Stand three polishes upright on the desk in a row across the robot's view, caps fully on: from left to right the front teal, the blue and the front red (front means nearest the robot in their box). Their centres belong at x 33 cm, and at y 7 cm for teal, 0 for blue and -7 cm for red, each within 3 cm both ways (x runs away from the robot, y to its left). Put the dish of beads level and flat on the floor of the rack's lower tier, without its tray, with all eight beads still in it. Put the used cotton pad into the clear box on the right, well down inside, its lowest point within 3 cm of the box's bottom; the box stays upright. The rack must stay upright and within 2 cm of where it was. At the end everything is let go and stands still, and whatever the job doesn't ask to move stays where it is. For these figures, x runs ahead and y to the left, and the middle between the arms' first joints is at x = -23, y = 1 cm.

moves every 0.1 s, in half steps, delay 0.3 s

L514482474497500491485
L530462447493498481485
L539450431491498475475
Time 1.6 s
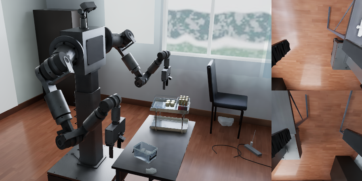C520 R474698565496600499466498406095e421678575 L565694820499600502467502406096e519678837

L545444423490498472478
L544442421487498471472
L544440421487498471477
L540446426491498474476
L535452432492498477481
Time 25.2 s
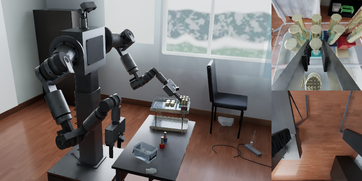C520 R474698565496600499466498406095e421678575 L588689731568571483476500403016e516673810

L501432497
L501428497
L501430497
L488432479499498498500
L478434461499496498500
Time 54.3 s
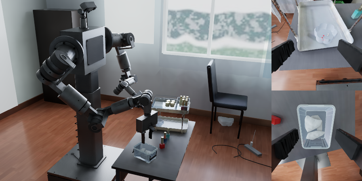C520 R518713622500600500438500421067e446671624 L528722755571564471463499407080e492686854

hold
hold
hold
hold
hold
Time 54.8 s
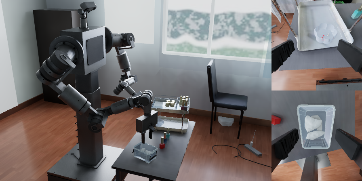C520 R518713622500600500438500421067e446671624 L528722755571564471463499407080e492686854

done
